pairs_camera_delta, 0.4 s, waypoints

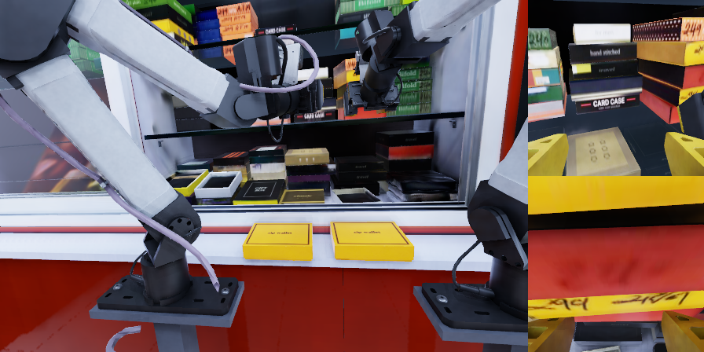R 258 -167 643, 18 22 96, 98 -6 -17, 55. L 80 -185 580, 42 -34 84, 90 4 -43, 62. Camera 14, -8 -97 -21

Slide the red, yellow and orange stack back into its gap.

R: position x=+6 y=-16 z=+61 rotation rx=+5.5 ry=-1.0 rz=-0.4 grip=+1 | L: position x=+0 y=+0 z=+0 rotation rx=+0.0 ry=+0.0 rz=-0.1 grip=-1
